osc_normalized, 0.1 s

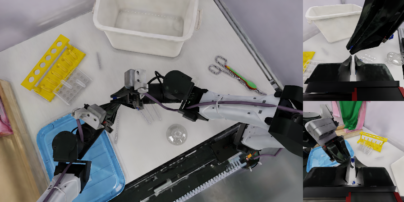R 311 14 179, 45 89 -2, 89 -45 -1, 11. L 308 19 127, 46 -88 -9, -89 -46 2, 11. Camera 141 -27 741, 19 -9 -98, -47 -88 -1

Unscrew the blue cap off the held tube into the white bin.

[0.004, 0.000, 0.006, 0.005, 0.002, 0.119, 1.00, 0.002, 0.000, -0.004, -0.001, 0.001, -0.111, 1.00]
